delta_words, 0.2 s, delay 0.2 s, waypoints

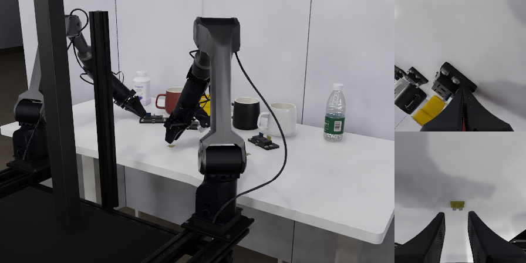R -71 468 1344, -39 89 23, -50 0 -87, 26. L -191 478 1618, 72 69 -13, -37 53 77, 0. Camera 500, 0 32 95, 100 0 0

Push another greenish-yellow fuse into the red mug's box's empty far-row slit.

R left 1 down 17 near 3 tipnear 1 open 1 L right 1 up 3 away 1 tipright 1
